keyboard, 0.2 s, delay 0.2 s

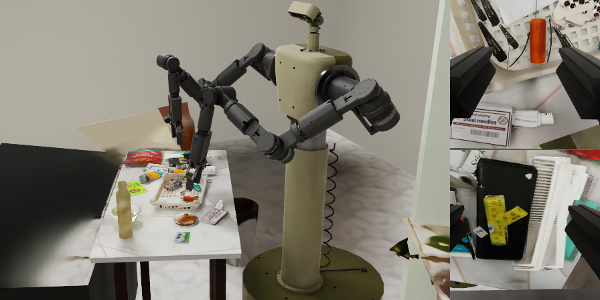R -207 752 2173, 2 100 2, -32 -1 95, 78. L -115 770 1752, -19 98 7, 34 0 94, 52. Camera 853, 0 34 94, 100 0 0

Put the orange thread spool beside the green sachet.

L> a3 f22 w8 q1 x17
